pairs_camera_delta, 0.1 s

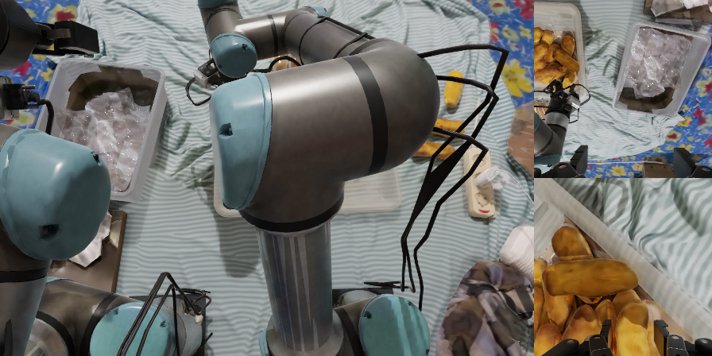R -69 -182 962, 8 53 84, -68 -59 44, 47. L -281 -169 499, -6 -18 98, -100 5 -5, 88. Camera 908, 2 -34 -94

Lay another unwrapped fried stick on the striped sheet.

R: position x=+2 y=+10 z=+13 rotation rx=-0.2 ry=+0.1 rz=+0.2 grip=+1
